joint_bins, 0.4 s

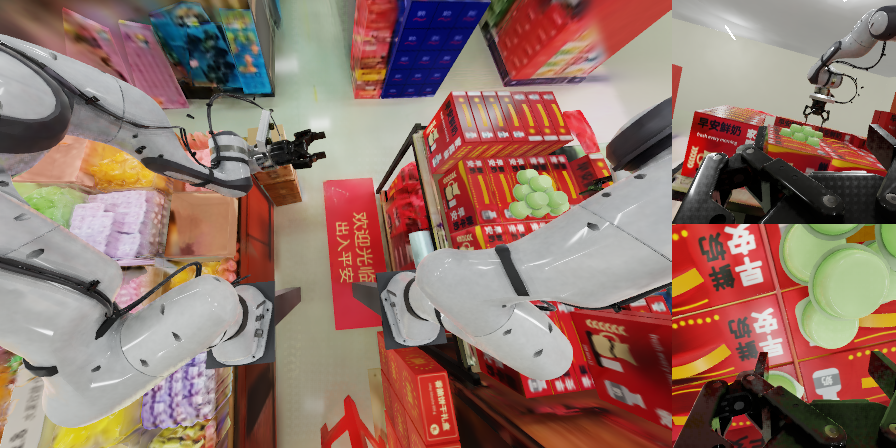R joints -45 43 -30 -92 24 128 18, 243 -920 467, -1 0 -100, 97 -22 -1, 88. L joints 32 46 -34 -126 -82 98 -34, 469 -24 558, 1 -97 25, -96 6 26, 88. Camera 75 2 1094, 25 -7 -97, -8 -100 5

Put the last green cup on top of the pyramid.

104 145 135 159 127 117 94 254 128 128 128 128 128 128 128 255
